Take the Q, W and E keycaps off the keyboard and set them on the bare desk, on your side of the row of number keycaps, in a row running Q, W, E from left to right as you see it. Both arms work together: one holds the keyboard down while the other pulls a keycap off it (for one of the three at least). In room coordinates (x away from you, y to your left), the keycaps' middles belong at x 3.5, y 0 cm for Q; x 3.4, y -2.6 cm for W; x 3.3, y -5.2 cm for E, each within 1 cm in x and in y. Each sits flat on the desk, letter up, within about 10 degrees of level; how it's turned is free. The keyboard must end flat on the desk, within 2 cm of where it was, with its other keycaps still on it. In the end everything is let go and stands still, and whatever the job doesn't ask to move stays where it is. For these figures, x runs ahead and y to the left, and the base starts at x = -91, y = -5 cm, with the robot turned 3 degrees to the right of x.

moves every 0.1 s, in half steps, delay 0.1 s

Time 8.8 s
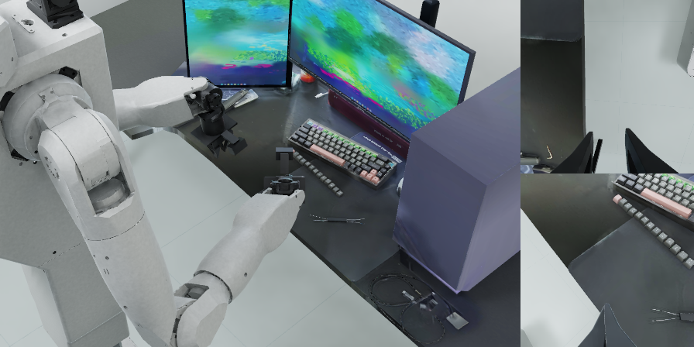C546 R510865595501564577600500499000e454826460 L468854614511599510428515432025e357824599 E500544

B520498500
B520498500
B520498500
B519498500
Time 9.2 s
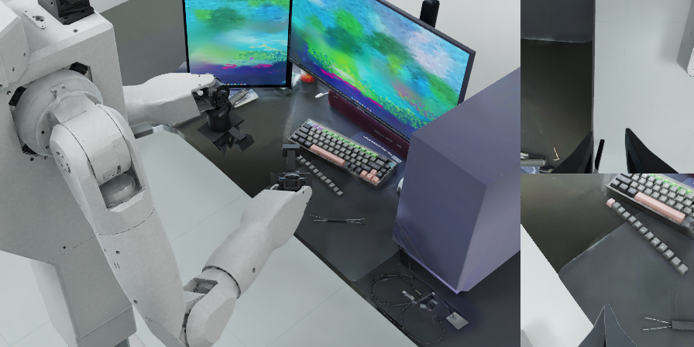C546 R514865598501564577600500499000e458826463 L472854617511599510428515432025e361824602 E500544

B519498500
B519498500
B520498500
B520498500
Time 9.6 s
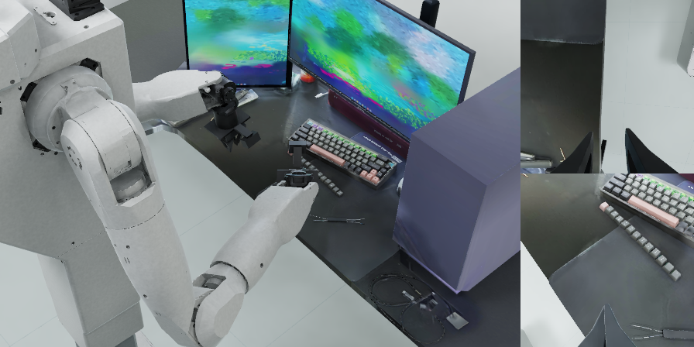C546 R518865601501564577600500499000e462826466 L476854620511599510428515432025e365824605 E500544

B520498500
B520498500
B520498500
B520498500
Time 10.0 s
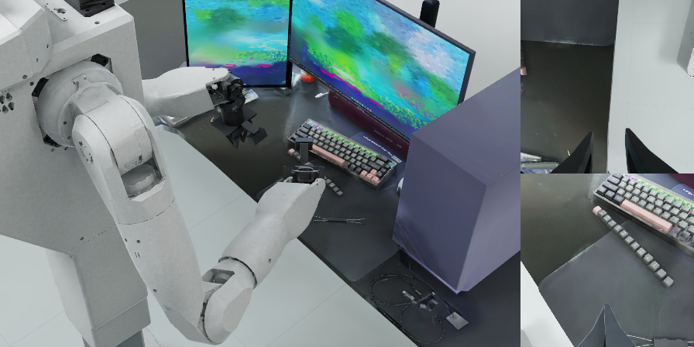C546 R522865604501564577600500499000e466826469 L480854623511599510428515432025e369824609 E500544

B520498500
B519498500
B519498500
B519498500
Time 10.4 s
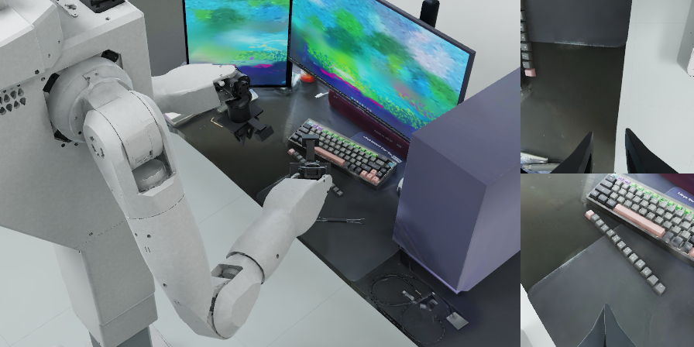C546 R526865607501564577600500499000e470826472 L484854626511599510428515432025e373824612 E500544

B520498500
B520498500
B520498500
B520498500
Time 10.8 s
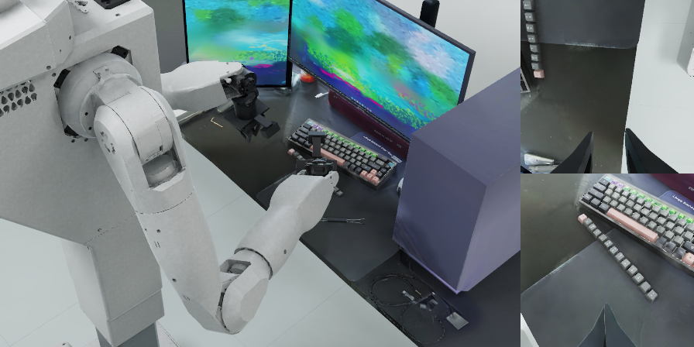C546 R530865610501564577600500499000e474826475 L488854629511599510428515432025e377824615 E500544

B520498500
B520498500
B520498500
B519498500
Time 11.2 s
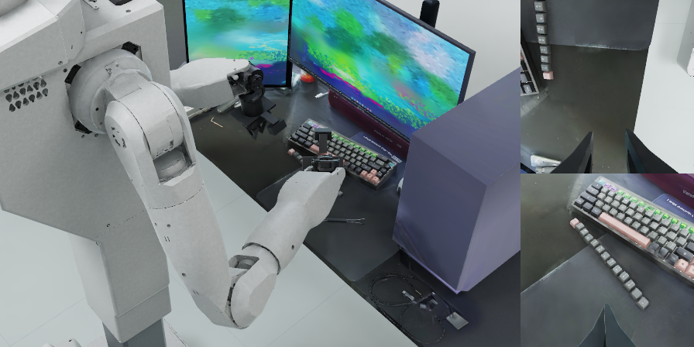C546 R535865614501564577600500499000e478826478 L492854632511599510428515432025e381824618 E500544

B519498500
B519498500
B520498500
B520498500
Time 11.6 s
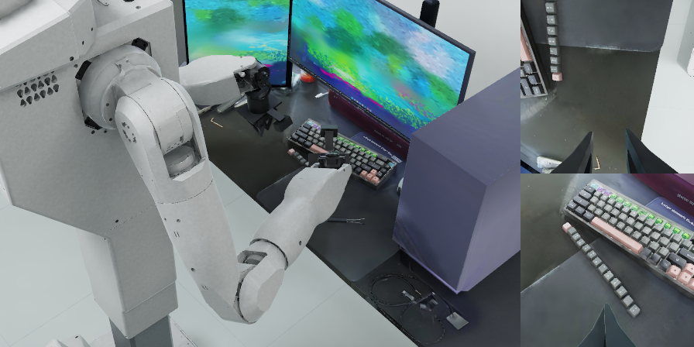C546 R539865616501564577600500499000e482826481 L496854635511599510428515432025e385824621 E500544

B520498500
B520498500
B520498500
B520498500
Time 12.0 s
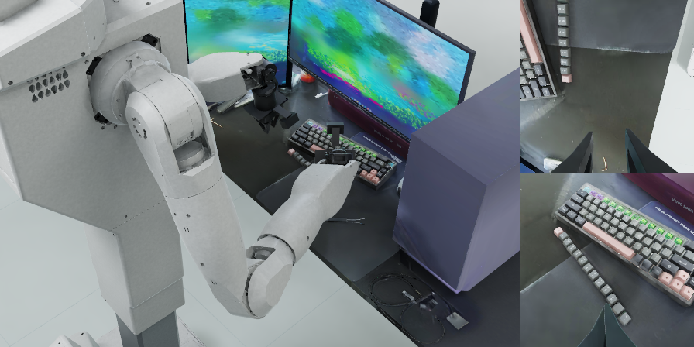C546 R543865620501564577600500499000e486826485 L500854638511599510428515432025e389824624 E500544

B519498500
B519498500
B519498500
B520498500
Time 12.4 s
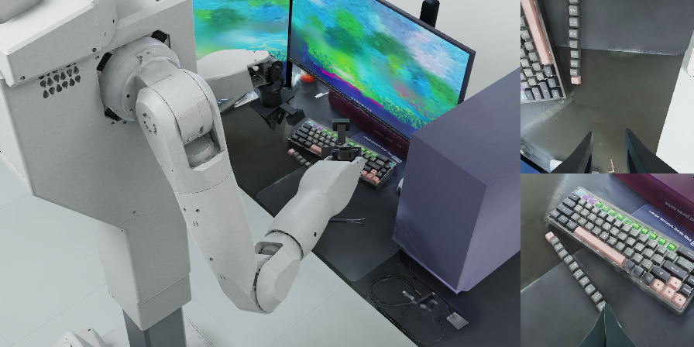C546 R547865623501564577600500499000e490826488 L504854641511599510428515432025e393824627 E500544

B520498500
B520498500
B520498500
B520498500
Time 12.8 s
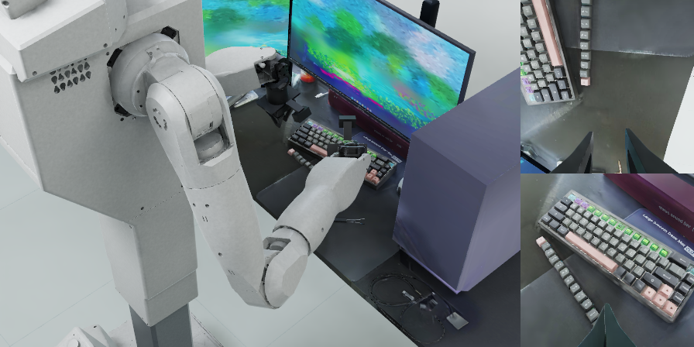C546 R551865626501564577600500499000e494826491 L509854644511599510428515432025e398824630 E500544

B520498500
B520498500
B520498500
B519498500
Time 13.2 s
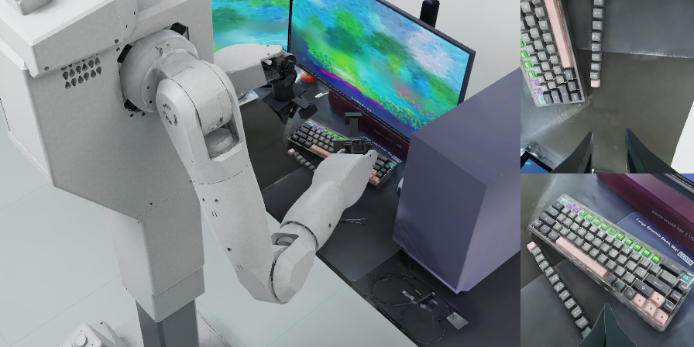C546 R555865629501564577600500499000e498826494 L513854648511599510428515432025e402824633 E500544

B519498500
B519498500
B520498500
B520498500
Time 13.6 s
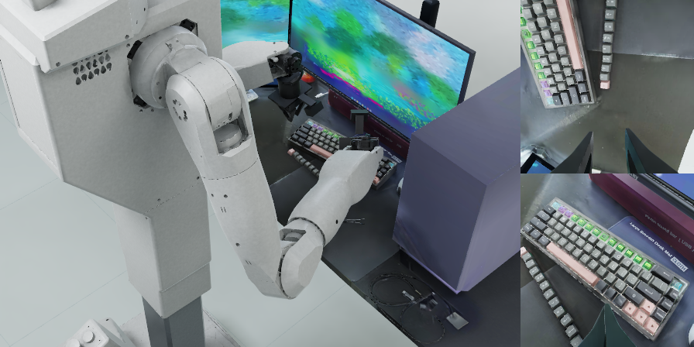C546 R559865632501564577600500499000e502826497 L517854651511599510428515432025e406824636 E500544

B515498500
B510499500
B505499500
hold
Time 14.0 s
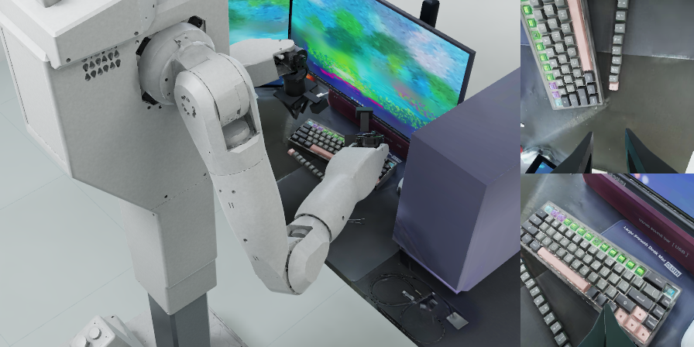C546 R562865634501564577600500499000e506826499 L520854653511599510428515432025e409824638 E500544

hold
hold
R497514516499496502500
R495528530
R496542544500494500500
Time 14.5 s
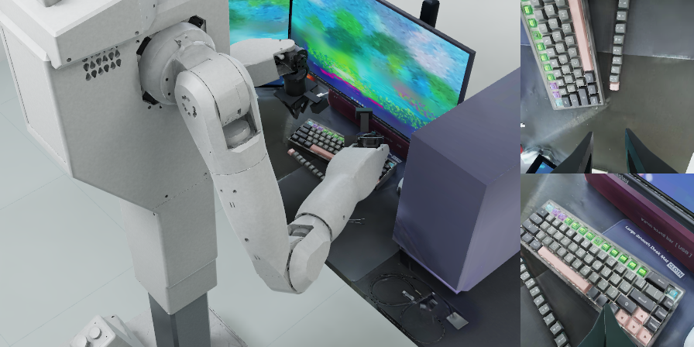C546 R562867635499565576600501501000e506826501 L520854653511599510428515432025e409824638 E500544

R494546553501492498500
R494540547500492500500
R499542541502492501500 Le502506486
R503552539500492500500 Le500506484
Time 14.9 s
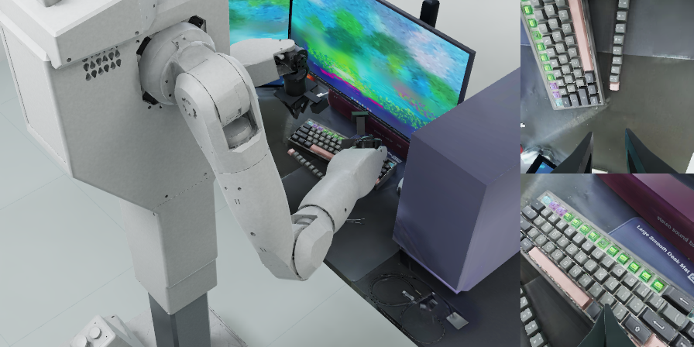C546 R560877644495565576600501506000e508826509 L520854653511599511428515432025e409824638 E500544

R508548533 L500502494
R506540526500496500500
R503538524502494501500
R504530514
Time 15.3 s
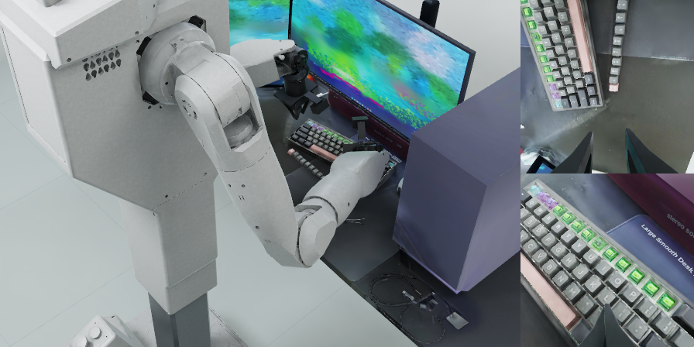C546 R561886649492565576599500510000e510826517 L520854652511599510428515432025e409825637 E500544

R503514505
R499504504
R499506504
R499506504 L504506514500498500500e506504487
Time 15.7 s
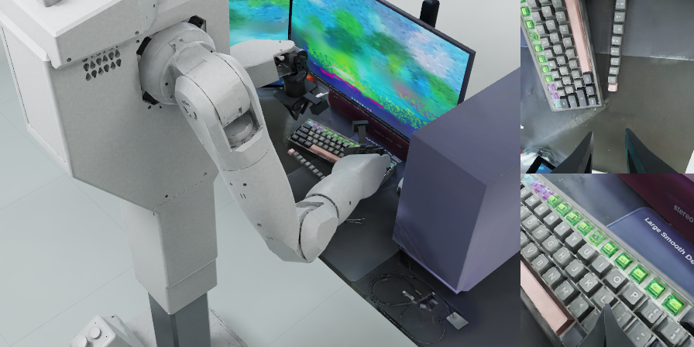C546 R562890649491565575599501511000e511826519 L520855652511599510428515432025e409825637 E500544

R497506503 L508514525e509504487
R496506505 L511530536500494500500
R497506503 L515538544500494500500
R499504504 L517540548498494499500
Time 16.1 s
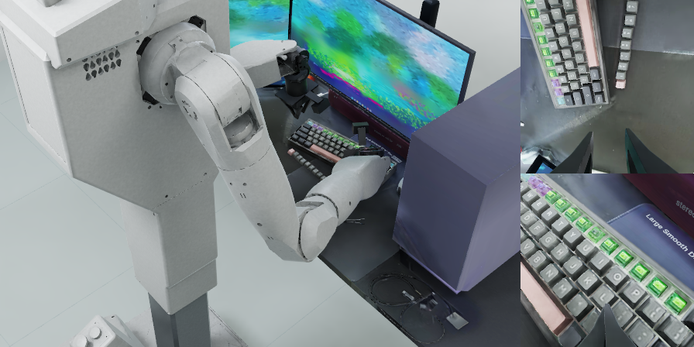C546 R562891649491565576599501511000e511826520 L521859658510599511430515431025e411825635 E500544

R496506505 L518538550498494499500
R497508503 L521538549500494500500
R496510505 L522540545500494500500
R496512505 L525542542498494499500
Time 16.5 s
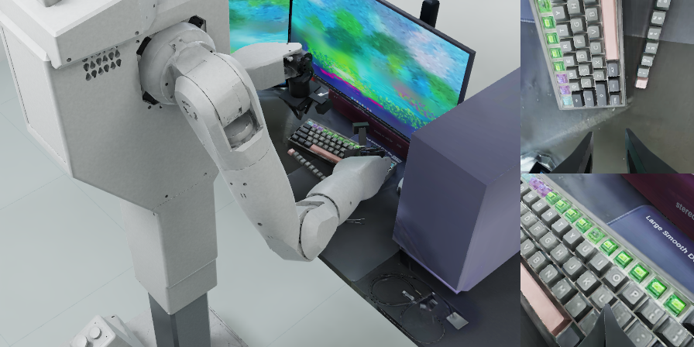C546 R562891650490564576599501512000e511825520 L524868668510599511433515428025e415825635 E500544

R495512503 L525544542498494499500
R495514503 L525544535
R495514503 L523538525498496499500
R496512502 L520528517
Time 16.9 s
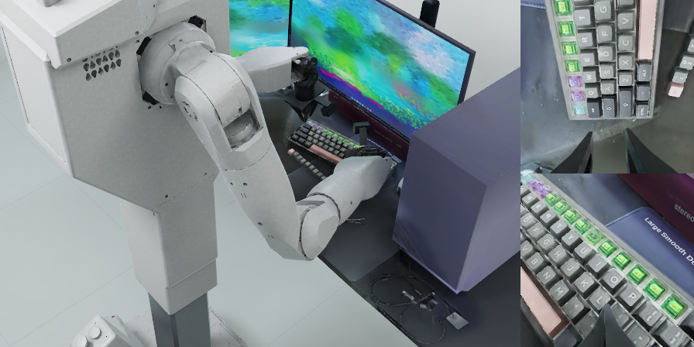C546 R563891650490564577599501513000e512825521 L528878676509599512435515425025e420824634 E500544

R497512503 L518522513498496499500
R496514502 L516518509
R496514502 L515514507
R496514502 L513512503
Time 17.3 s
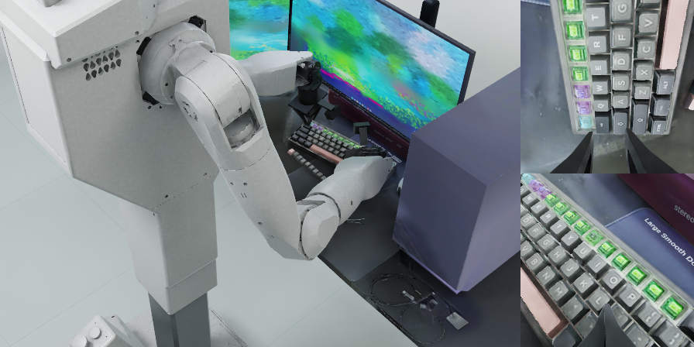C546 R563891650489563577599501513000e512825521 L530883679509599512437515424025e424824633 E500544

R496516502 L513510500
R496518502 L513508498
R496518502 L512508495
R496518502 L511508496
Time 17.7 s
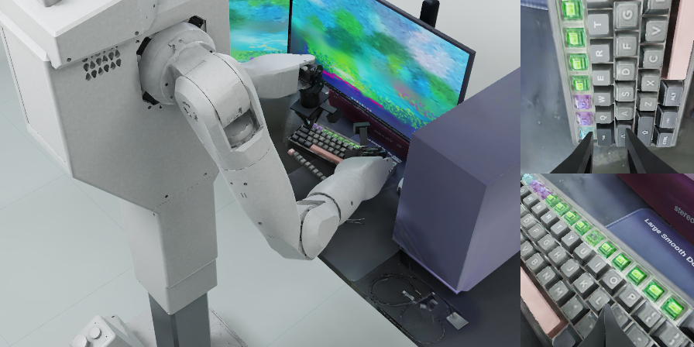C546 R563891650489563577599501513000e512825521 L532886679509599511437515424025e426824633 E500544

R496518502 L510506498
R496518502 L508500499
R497518500 L507496501
R496518502 L506496500
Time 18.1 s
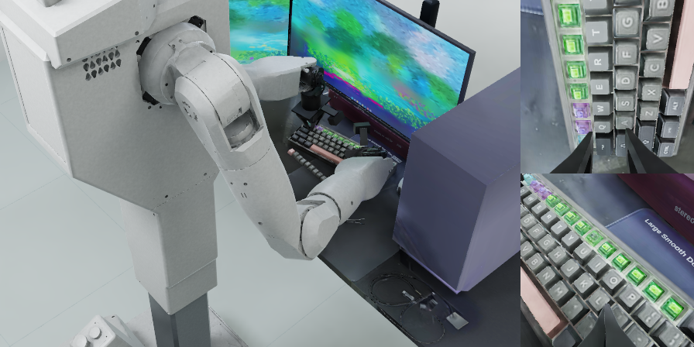C546 R563891650489563577599501513000e512825521 L532887678509599511437515424025e428824632 E500544

R496518502 L506496500
R497518500 L504498501
R497518500
R496518502
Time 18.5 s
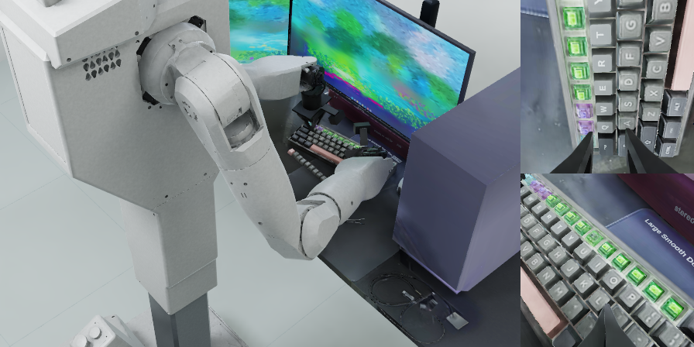C546 R563891650489563577599501513000e512825521 L533887678510599511437515424025e428824632 E500544

R496518502
R497518500
R497518500
R496518502
R496518502
R496518502
R497518500 L500506503500498500500
R497518500 L500514506
R496518502 L502516504
R497518500 L503514503
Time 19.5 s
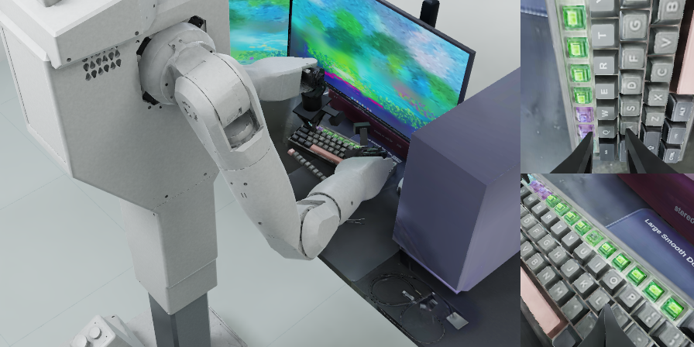C546 R563891650489563577599501513000e512825521 L533889679510599511437515424025e429824632 E500544

R497518500 L503510503
R497518500 L502506504
R497518500 L500504503500498500495
R497518500 L500504503500498500495
